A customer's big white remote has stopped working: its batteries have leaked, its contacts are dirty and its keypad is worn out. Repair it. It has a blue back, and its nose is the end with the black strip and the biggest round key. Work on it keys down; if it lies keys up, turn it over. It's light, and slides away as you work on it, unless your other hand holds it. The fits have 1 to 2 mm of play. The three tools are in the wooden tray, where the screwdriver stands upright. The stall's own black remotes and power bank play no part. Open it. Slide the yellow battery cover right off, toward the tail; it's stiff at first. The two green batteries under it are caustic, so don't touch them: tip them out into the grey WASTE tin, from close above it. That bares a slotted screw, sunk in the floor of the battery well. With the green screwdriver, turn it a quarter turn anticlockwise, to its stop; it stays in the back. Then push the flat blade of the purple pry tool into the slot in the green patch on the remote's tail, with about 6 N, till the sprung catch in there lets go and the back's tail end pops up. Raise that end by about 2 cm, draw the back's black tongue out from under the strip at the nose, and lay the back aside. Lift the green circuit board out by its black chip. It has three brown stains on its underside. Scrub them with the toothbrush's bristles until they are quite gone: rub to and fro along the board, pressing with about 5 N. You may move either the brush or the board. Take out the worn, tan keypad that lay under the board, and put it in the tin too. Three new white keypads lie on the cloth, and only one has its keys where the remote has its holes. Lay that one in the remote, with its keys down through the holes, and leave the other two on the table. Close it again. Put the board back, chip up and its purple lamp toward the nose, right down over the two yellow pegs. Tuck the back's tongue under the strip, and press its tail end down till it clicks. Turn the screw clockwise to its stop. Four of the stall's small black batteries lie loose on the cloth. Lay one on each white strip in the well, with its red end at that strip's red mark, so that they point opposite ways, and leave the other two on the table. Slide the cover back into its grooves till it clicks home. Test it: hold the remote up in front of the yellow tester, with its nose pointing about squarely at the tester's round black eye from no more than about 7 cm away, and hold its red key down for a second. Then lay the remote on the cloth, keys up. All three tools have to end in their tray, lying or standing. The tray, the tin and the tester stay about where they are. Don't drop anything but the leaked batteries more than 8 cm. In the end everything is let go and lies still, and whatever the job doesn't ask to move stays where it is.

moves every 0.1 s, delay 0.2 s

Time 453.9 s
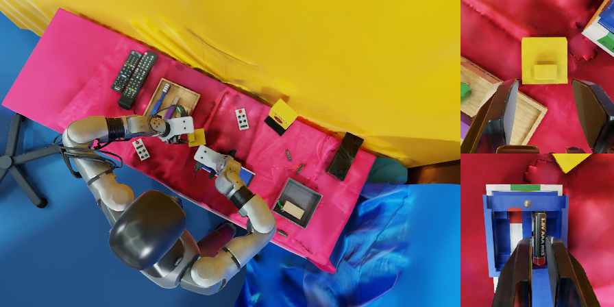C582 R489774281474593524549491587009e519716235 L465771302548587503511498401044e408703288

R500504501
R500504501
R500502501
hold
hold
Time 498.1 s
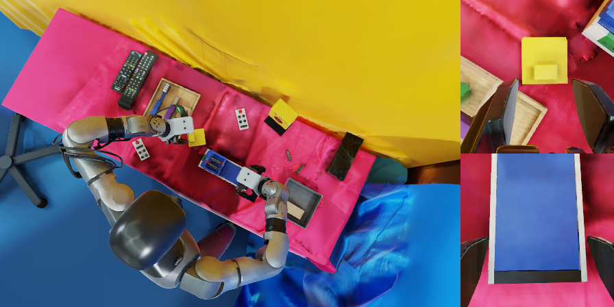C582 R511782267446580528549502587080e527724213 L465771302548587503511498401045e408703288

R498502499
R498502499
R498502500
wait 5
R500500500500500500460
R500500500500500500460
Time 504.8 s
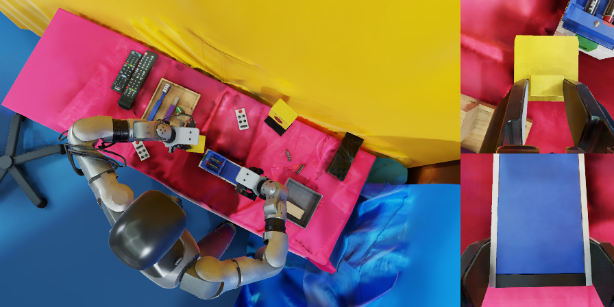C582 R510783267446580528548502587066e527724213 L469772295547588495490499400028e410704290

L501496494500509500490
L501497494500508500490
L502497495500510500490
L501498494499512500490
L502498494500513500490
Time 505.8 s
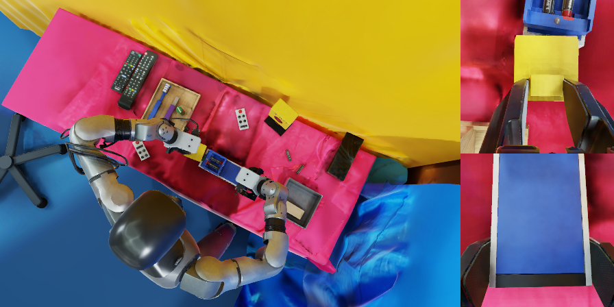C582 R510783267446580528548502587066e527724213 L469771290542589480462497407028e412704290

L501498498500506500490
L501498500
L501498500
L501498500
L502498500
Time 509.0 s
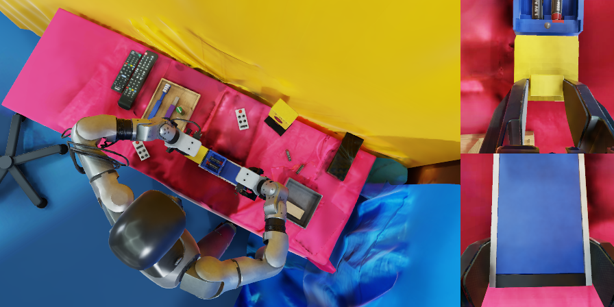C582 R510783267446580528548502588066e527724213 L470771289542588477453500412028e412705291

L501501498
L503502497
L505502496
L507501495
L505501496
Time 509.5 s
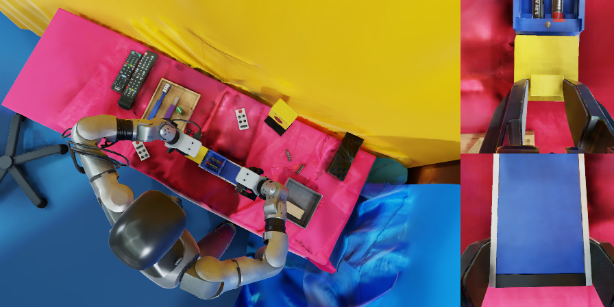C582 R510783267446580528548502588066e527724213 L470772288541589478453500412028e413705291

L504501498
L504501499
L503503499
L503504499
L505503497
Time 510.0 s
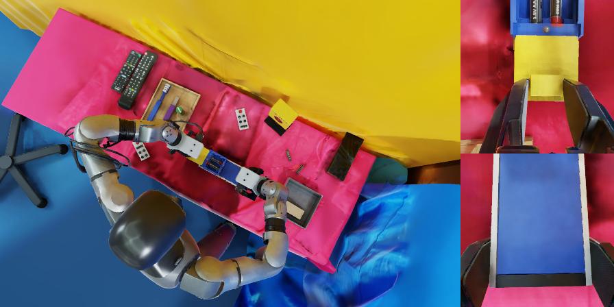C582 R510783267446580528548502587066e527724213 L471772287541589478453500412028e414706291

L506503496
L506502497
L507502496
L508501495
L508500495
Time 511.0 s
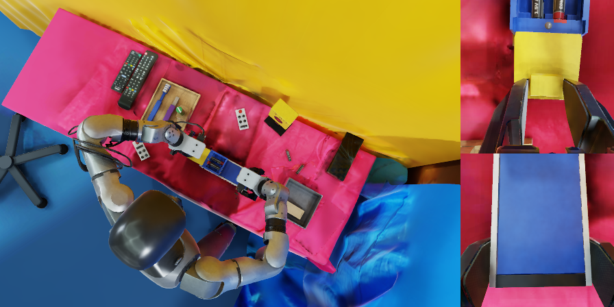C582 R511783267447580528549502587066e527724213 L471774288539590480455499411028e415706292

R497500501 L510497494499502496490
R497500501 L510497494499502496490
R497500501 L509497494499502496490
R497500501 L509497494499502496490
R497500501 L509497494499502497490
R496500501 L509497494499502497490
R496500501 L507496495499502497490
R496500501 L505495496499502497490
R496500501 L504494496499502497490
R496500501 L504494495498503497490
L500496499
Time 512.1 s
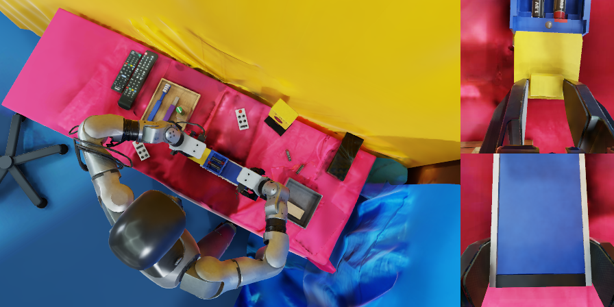C582 R511783267447580528549502587066e527724213 L472774287540589480454500411028e416706292

L499496501
L498496502
L497496502
L498497501
L498497501
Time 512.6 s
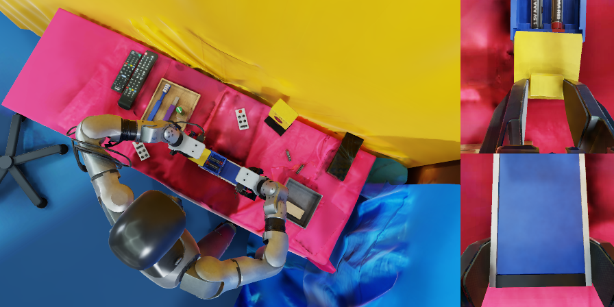C582 R510783267446580527548503588066e526725213 L472772287541588478453500412028e414706292

L498498501
L498498502
L498498502
L496498503
L496498503
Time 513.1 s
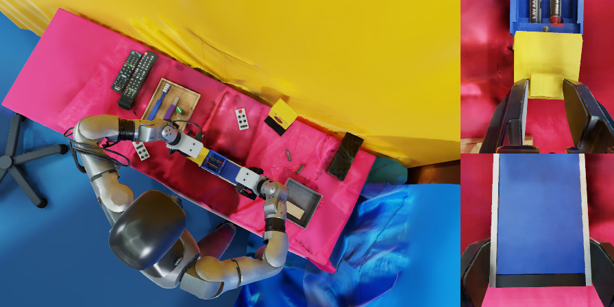C582 R510783267446580528548502588066e526725213 L470772288541588478453500412028e413705291

L498499501
hold
hold
hold
L500500500503499505490
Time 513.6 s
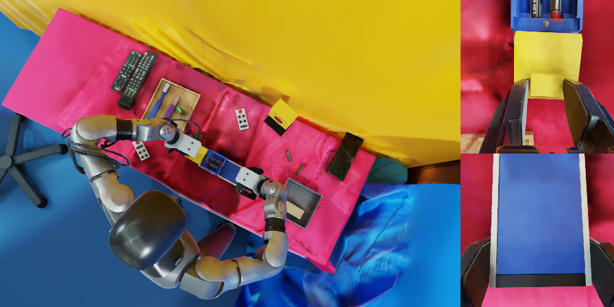C582 R510783267446580528548502588066e526725213 L469771288541588478453500412028e413705291

L500500500505498510490
L500499500507497515490
L500499499506497516490
L499499500504498511490
L498500500502498505490
hold
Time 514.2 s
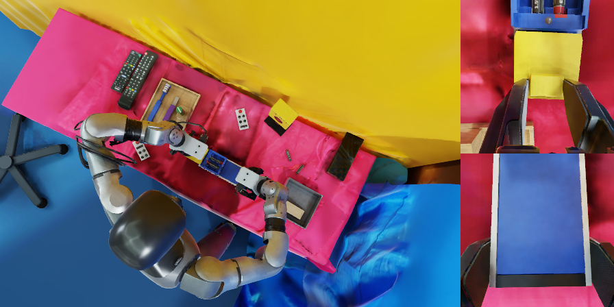C582 R510783267446580528548502588066e526725213 L469771288527595485454499411028e418704293

L502498500
L502498500
L502498500
L502498500
L502498500
L502498500
L502499500
L501499500
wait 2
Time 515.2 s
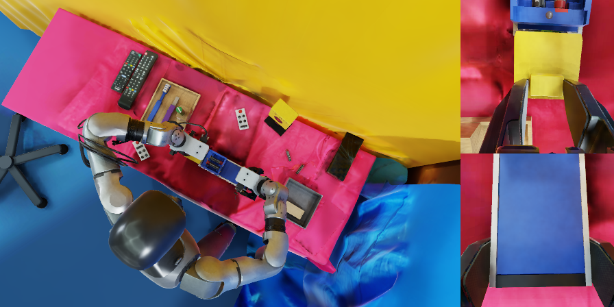C582 R510783267446580528548502588066e526725213 L469771289524596487456499410028e420704293

L502499500498501500490
L502499500497501500490
L502499501
L502500502
hold
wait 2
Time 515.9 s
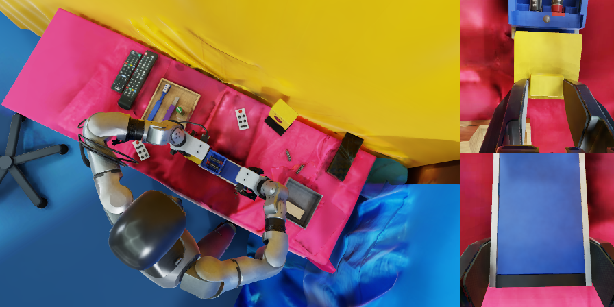C582 R510783267446580528548502588066e526725213 L469771288524596484455496411028e420704294

hold
hold
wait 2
L502501499
L504501498
L505501498
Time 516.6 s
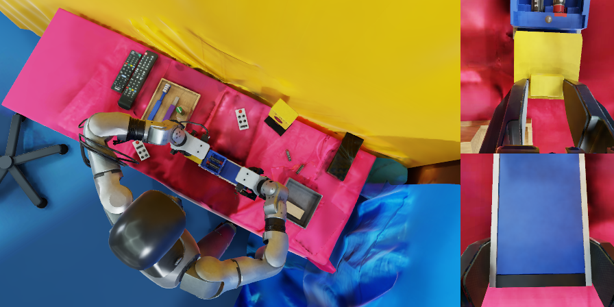C582 R510783267446580528548502588066e526725213 L470771288524596484455496411028e420704294

L505501498
L504501499
L502501500
L501502500
L501504499
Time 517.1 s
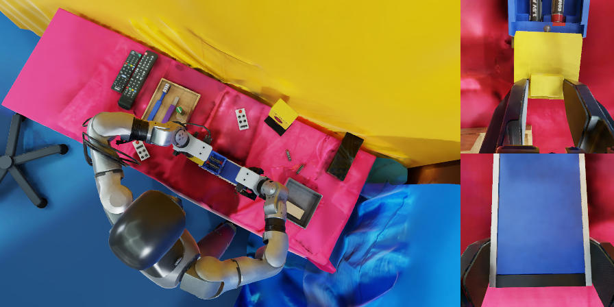C582 R510783267446580528548502588066e526724213 L471772287524596484454496411028e422705294

L501505499
L501504498
L502503497
L502503497
L503503497
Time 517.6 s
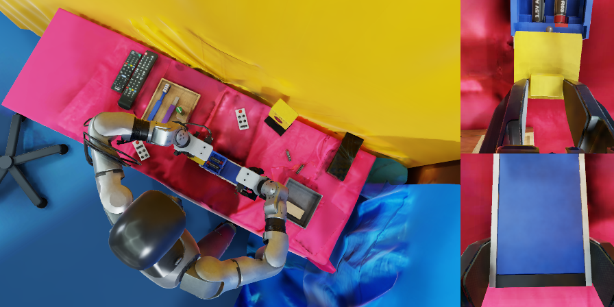C582 R510783267447580528549502587066e527724213 L472772288525596484454497411028e423705294

L504503497
L504502497
L506501496
L507501495
L508501495
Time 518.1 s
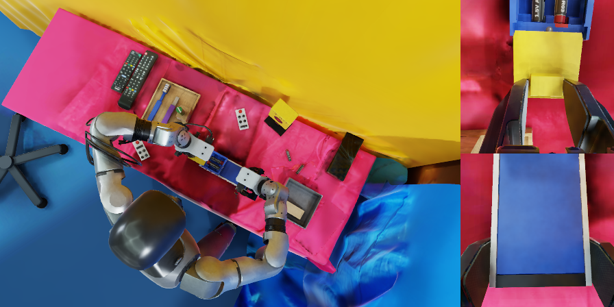C582 R511783267447580528549502587066e527724213 L472773287523596484455496411028e424705294

L507500496
L507500496
L507500496499501497490
L506500496
hold
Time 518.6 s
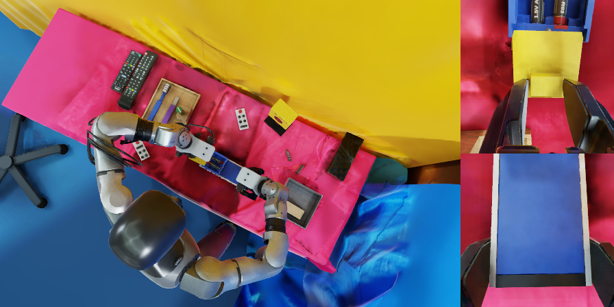C582 R511783267447580528549502587066e527724213 L474773286524596484454497411028e425706295

hold
hold
hold
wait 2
L505500497
L508500495
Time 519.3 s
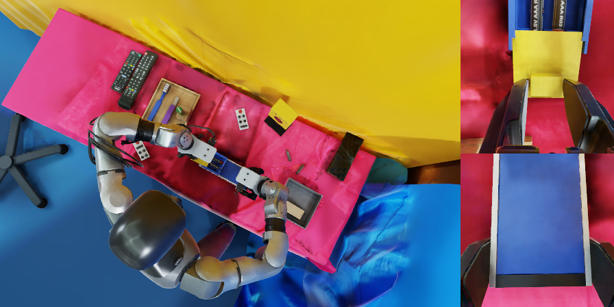C582 R510783267446580528549502587066e526724213 L474773286524596484455497411028e426706295

L511499494
L513499493
L512500494500502497490
L512500494499502497490
L513500493499502497490
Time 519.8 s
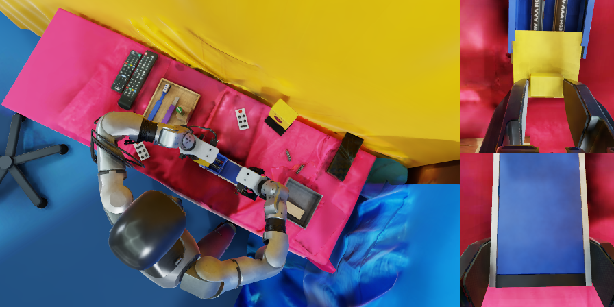C582 R511783267447580528549502587066e527724213 L476773285522596485457496410028e428707295

L515500492499502497490
R497500501 L515500491499502496490
R497500501 L516500490499503496490
R496500501 L516499490499503495490
R496500501 L517500489499503495490
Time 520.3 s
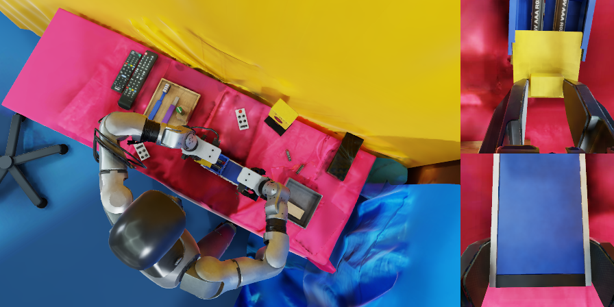C582 R512783267448580528550502587066e527724212 L477773285522596485458496409028e429707295

R495500501 L515499489498503495490
R495500501 L517499489498503495490
R494500501 L517499488498504495490
R494500501 L518499487498504494490
R493500502 L519498487498504494490
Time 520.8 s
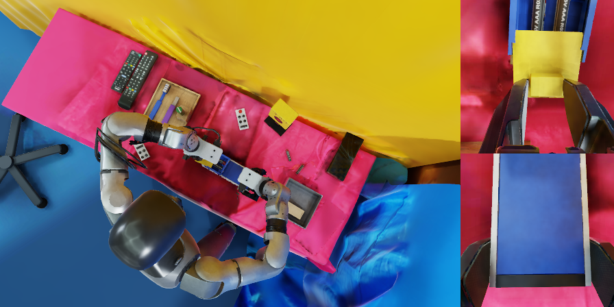C582 R512783266448581528550502587066e527724212 L478773285521597486459496409028e431707295

R493500502 L520498486498504494490
R492500502 L520498485498504494490
R492500502 L521498485497504493490
R491500502 L522498484497505493490
R491500502 L523497484497505492490
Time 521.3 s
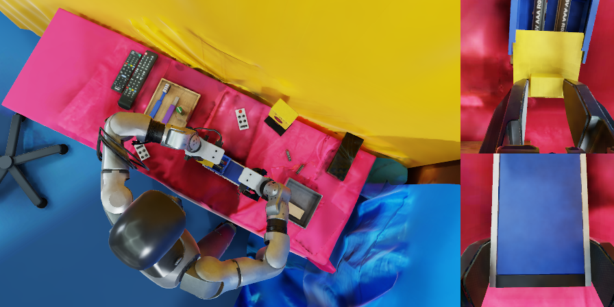C582 R513783266449581528550502586066e527724212 L479773285520597487460496409028e432707295

R491500502501498502490 L521497484497505492490
R490500502501498502490 L520497484496505492490
R490500502501498502490 L521497484496505492490
R490500503501498502490 L520497484496505492490
R489500503501498503490 L520497484496506492490
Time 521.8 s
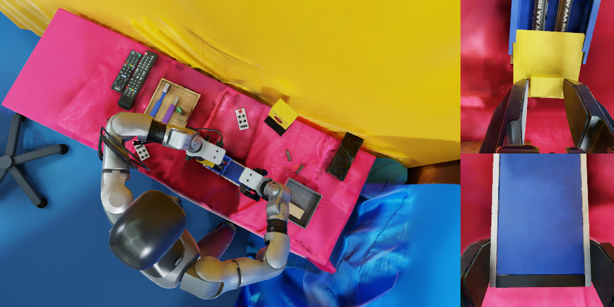C582 R514783266449581528551502586066e527724212 L479773285519597488460496408028e433708295

R489500503501498503490 L519497484496506492490
R489500503501498503490 L520497484497505492490
R489500503501498503490 L520497485497505492490
R489500503501498503490 L516498487497505492490
R489500503501498503490 L513498488497505492490
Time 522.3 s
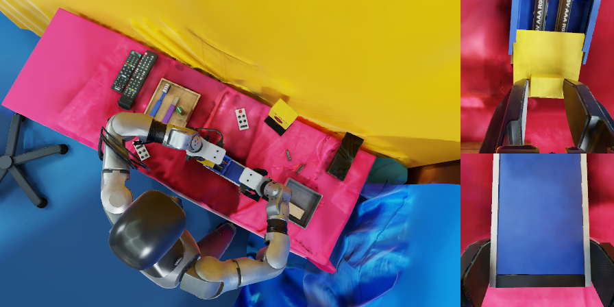C582 R514783266450582528551502586066e527724212 L479773285519597488460496408028e433708295

R489500503501498503490 L513498488497505492518
R489500503501498503490 L513498488497505493518
R489500503501498503490 L511498489497505495514
L498501501
R503501498 L499500502
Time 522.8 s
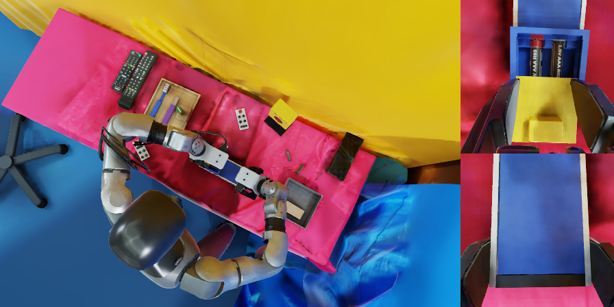C582 R510782267446579528548502588066e526724213 L484772281527595482455496411043e433708295

R503501498 L499500502
R503501499 L499501502
R503501499 L496478504
R503501499 L494455505
R503501499 L494461503
R503501499 L495483498
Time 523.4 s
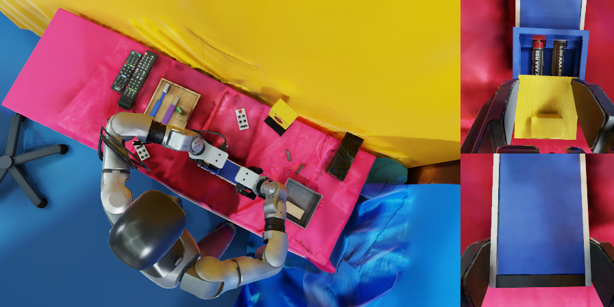C582 R509782267446579528548502588066e526725213 L484766283528595484455498411044e433706295

R503501499 L496499498
R502501499 L498499500
R502501499
R502501499
R503501499 L499499501
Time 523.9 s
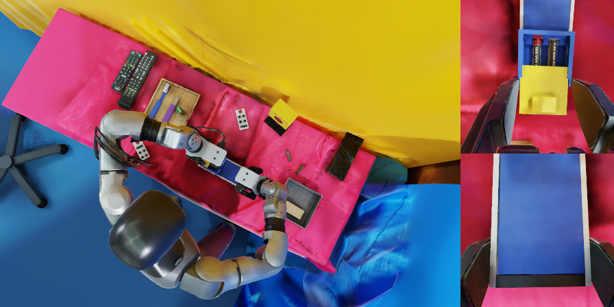C582 R510782267446579528548502588066e526725213 L483762282527595482455496411044e431702295

R502501499 L499499501
R502501499
R502501499
R502500499
R502501499
R502501499
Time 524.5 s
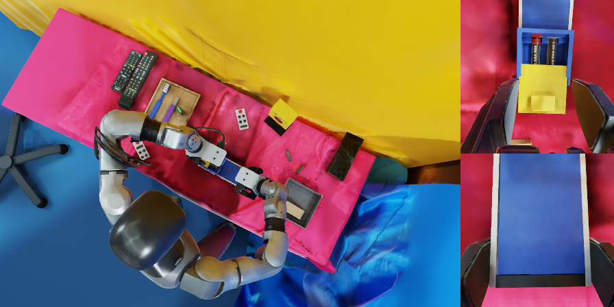C582 R510782267446579528548502588066e526725213 L483762282527595482455496411044e431702295

R502500499
R502501499
R502501499
R502501499
R502500499
R502500499
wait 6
L496503502
L492505504500501499500
L489507505
L488508505499501499500
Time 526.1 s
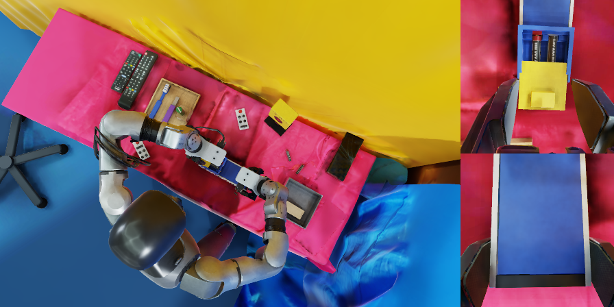C582 R510782267446580528548502588066e526724213 L482762283527595483455497411044e430702295

L490508503
L491508503499501499500
L491507502
L491507503499502499500
L492506502
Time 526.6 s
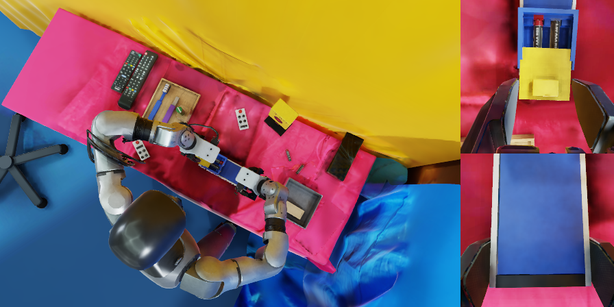C582 R510782267446580528548502588066e526724213 L478764285529594482454498411044e426702295

L493506501
L495506499
L497508499
L498508499
L498509499
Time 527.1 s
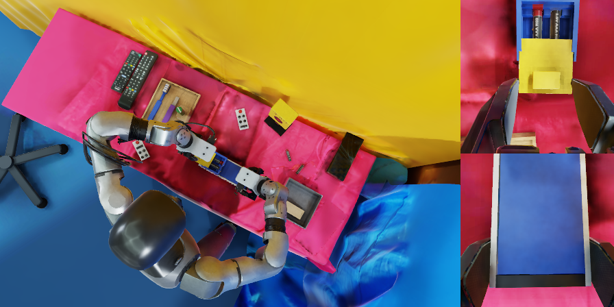C582 R510782267446580528548502588066e526724213 L477765285530594481452498412044e423703294

L499509499
L499509500
L499508500
L498508500
L499509500
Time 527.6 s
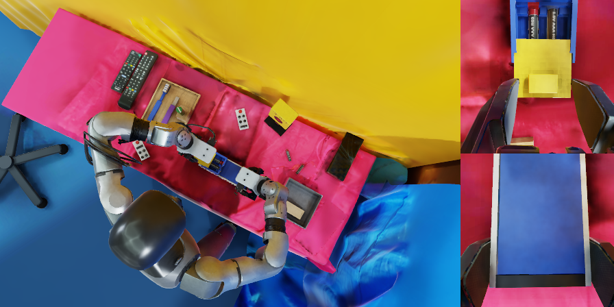C582 R510782267446580528548502588066e526724213 L477767285530593481452497413044e423704294

L499509500
L499508500
L498506500
L498505499
L498504500
